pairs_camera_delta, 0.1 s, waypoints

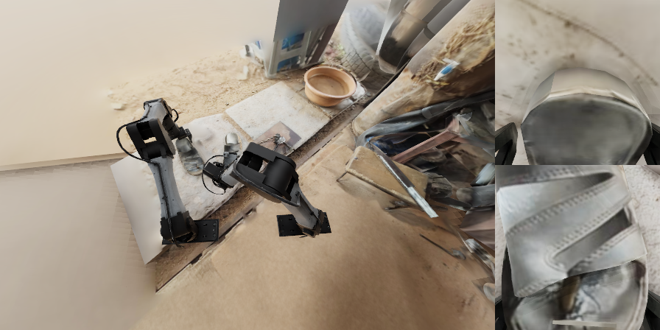R -85 12 754, 5 -31 95, 100 9 -2, 98. L -376 -117 799, 8 56 83, 84 -48 25, 98. Camera 714, 3 -40 -92

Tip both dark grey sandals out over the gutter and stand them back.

R: position x=+1 y=+1 z=+1 rotation rx=-0.3 ry=+0.8 rz=-0.2 grip=-40 | L: position x=+1 y=+0 z=+0 rotation rx=+0.1 ry=-0.1 rz=-0.2 grip=-42
